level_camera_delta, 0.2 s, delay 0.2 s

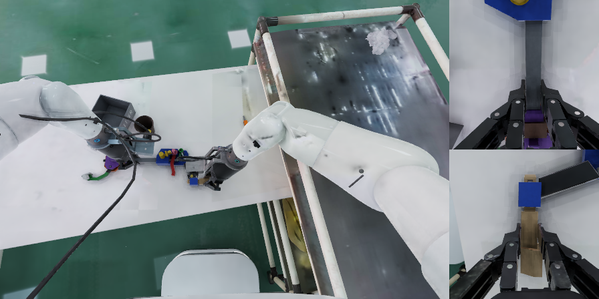R -23 777 142, -34 94 -10, -4 9 100, 20. L -283 792 217, 5 100 0, 2 0 -100, 16. Camera 809, 5 95 32, 100 -5 0

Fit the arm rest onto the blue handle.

R486498500500500500480 L500500500500500500489
